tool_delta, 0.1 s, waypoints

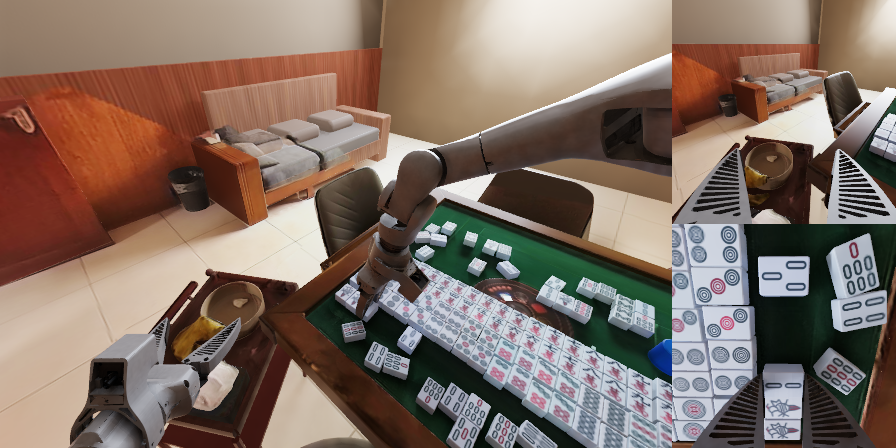R 82 580 438, -13 98 12, -67 0 -75, 50. L -244 442 293, -3 37 93, 100 2 2, 118. Base. Camera 583, 0 59 81, 100 0 0

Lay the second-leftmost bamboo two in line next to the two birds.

R503502500500501500490 L500500500500500500499 B500500500
